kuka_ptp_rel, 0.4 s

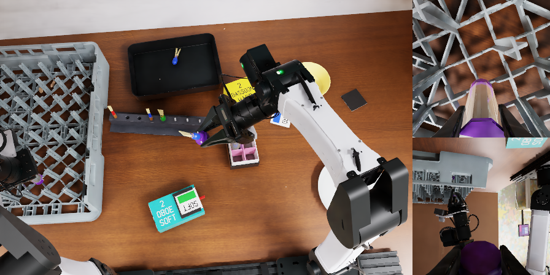R joints 19 103 89 -68 -58 99, 287 3 229, -22 83 -51, -97 -26 -1, 29. L joints 38 97 66 -46 3 15, 286 452 89, 22 9 -97, 37 -93 0, 26. Camera 21 11 915, 36 -2 -93, -8 -100 -1

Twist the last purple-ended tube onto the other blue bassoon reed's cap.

R: PTP_REL {A1 2.00, A2 -8.38, A3 -17.93, A4 13.36, A5 -0.53, A6 3.74}
R: GRIP(0.0)
L: PTP_REL {A1 -0.08, A2 -0.71, A3 2.68, A4 -3.05, A5 -0.35, A6 0.00}
L: GRIP(0.0)
